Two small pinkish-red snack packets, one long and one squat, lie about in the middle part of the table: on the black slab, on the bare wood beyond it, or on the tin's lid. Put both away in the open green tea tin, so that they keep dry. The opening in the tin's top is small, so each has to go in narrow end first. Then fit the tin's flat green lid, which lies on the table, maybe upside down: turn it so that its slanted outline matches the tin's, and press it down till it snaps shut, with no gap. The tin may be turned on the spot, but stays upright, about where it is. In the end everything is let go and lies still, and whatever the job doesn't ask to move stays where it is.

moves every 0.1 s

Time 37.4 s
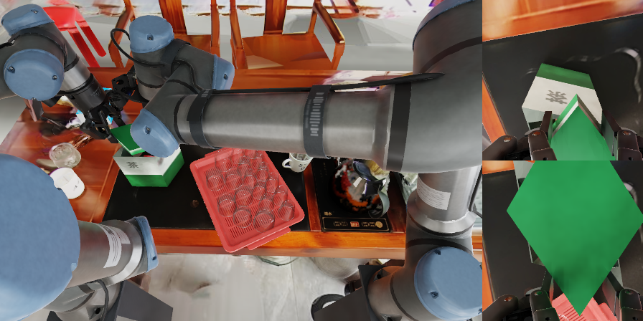C555 R444643366482598503517500599049 L413642370518598496517500599048

R497509499 L502510499
R497506499 L502508499
R497505499 L502506499
R498502499 L501504499
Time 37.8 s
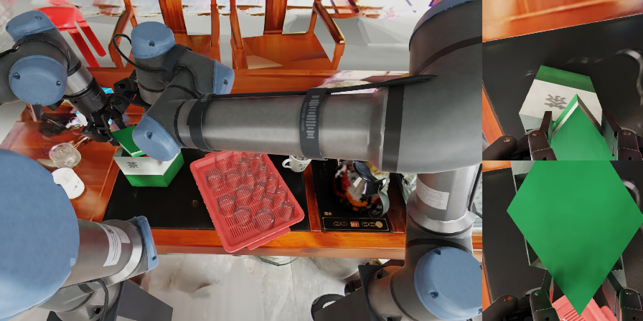C555 R444645366482598503517500599049 L413644370518598497517500599048

R499501499 L501502499
R501501498 L499502499
R504501498 L497501500
R506501498 L495501500
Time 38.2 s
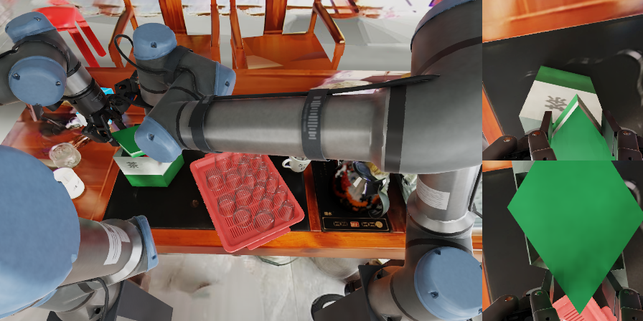C555 R444645366482598504517500599048 L413645370519598496517500598048

R506500499 L494500500
R505499499 L495500500
R504499499 L496500500
R502499500 L497500500
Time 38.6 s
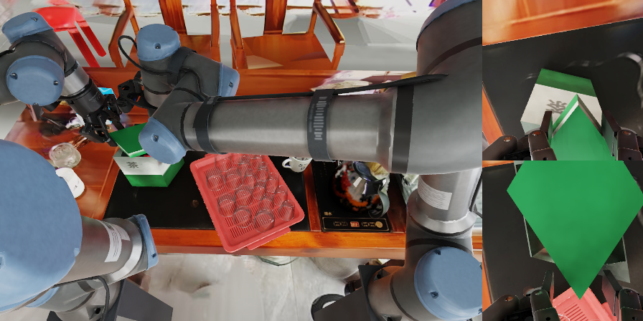C555 R446645365482598503516500599048 L411645370519598496517500598048

L498500500
hold
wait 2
R500496500 L499499500500500500508
R500493500 L499499500500500500508
